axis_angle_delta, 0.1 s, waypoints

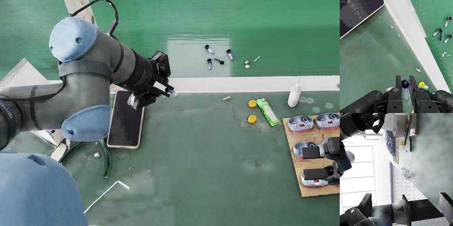R 347 -169 151, 2 98 -20, -1 -20 -98, 87. L 538 101 135, 29 -40 -87, 72 -50 48, 12. Camera -1 2 879, 54 10 -84, 5 -100 -9

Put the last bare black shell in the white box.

right position: 0.0 0.0 0.0; rotation: 0.62 -0.27 0.74 0.2; gripper: 8.8
left position: 1.3 15.1 -4.0; rotation: 0.57 0.55 0.62 20.6; gripper: 0.0
